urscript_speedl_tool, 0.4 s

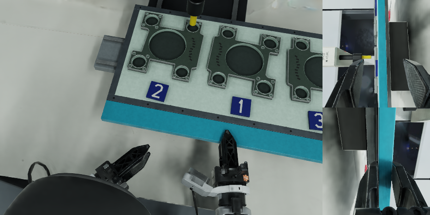R 128 569 182, 1 2 100, 0 -100 2, 14. L -31 567 150, 76 1 65, -1 100 0, 46. Camera 682, 0 92 40, 100 0 0

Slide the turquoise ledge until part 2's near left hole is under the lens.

speedl(in_tool([-0.078, 0.002, 0.065, 0.00, 0.01, -0.01]), a=5) # right
rq_move(255) # right
speedl(in_tool([-0.002, -0.001, 0.000, -0.01, -0.01, -0.01]), a=5) # left
rq_move(118) # left
